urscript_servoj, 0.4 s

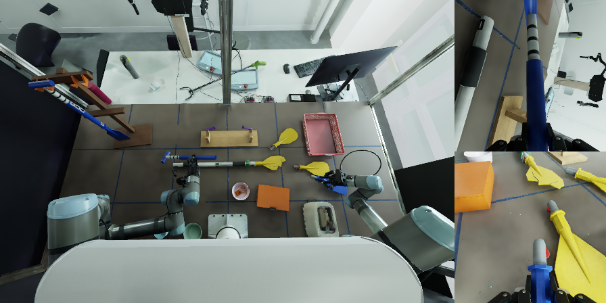R joints 58 -100 63 24 135 4, 345 -655 37, 20 58 -79, 94 -33 -1, 26. L joints -14 -108 -117 -96 -39 -185, 469 204 204, 87 7 -49, 46 26 85, 29. Camera 152 -4 1276, 32 0 -95, -2 -100 -1
servoj([1.0072, -1.7501, 1.0999, 0.4164, 2.3504, 0.0700]) # right
rq_move(178) # right
servoj([-0.2508, -1.8808, -2.0438, -1.6828, -0.6846, -3.2204]) # left
rq_move(171) # left

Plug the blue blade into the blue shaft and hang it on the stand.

servoj([1.2819, -1.7008, 1.4080, -0.0784, 2.6268, -0.0860]) # right
rq_move(254) # right
rq_move(255) # left
